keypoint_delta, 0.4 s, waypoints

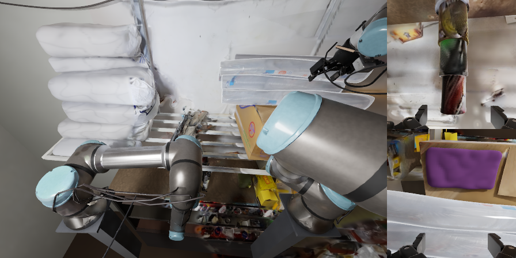R 537 254 620, 2 88 48, -100 1 2, 87. L 53 842 634, 22 21 95, -98 -1 22, 88. Camera 1236, -1 65 76, 100 1 0

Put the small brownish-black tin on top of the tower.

R500500500505500500496500500 L500498498500500500500500500
